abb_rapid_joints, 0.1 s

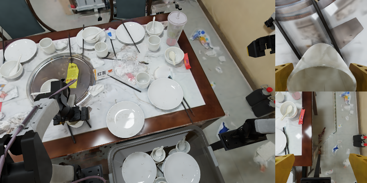R joints -12 75 98 -84 -5 -11, 270 -430 315, 48 -2 -88, -1 -100 1, 94. L joints -4 90 53 -51 0 0, 262 372 46, 4 0 -100, -6 -100 0, 94. Camera -37 137 811, 43 -11 -90, -24 -97 0
T_ROB_R: MoveAbsJ [-12.2,75.4,97.7,-83.8,-4.7,-10.5], vmax, fine, tool0;
T_ROB_R: g_MoveTo 94.0;
T_ROB_L: MoveAbsJ [-3.5,90.4,53.4,-51.0,0.4,0.3], vmax, fine, tool0;
T_ROB_L: g_MoveTo 94.0;

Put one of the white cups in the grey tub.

T_ROB_L: g_MoveTo 83.9;
